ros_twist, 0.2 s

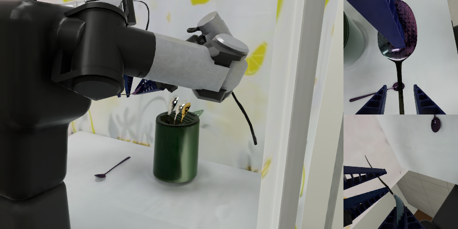R 367 -61 320, -25 76 -60, -35 -65 -67, 10. L 373 -1 300, -29 -36 -89, -95 20 23, 35. Camera -531 -649 634, 83 44 -34, 47 -88 0

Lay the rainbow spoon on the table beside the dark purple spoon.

right_twist: {linear: {x: 0.002, y: -0.001, z: -0.002}, angular: {x: 0.00, y: 0.00, z: 0.00}}
right_gripper: {position: 0.000}
left_twist: {linear: {x: 0.001, y: 0.000, z: 0.000}, angular: {x: 0.00, y: 0.00, z: 0.00}}
left_gripper: {position: 0.036}
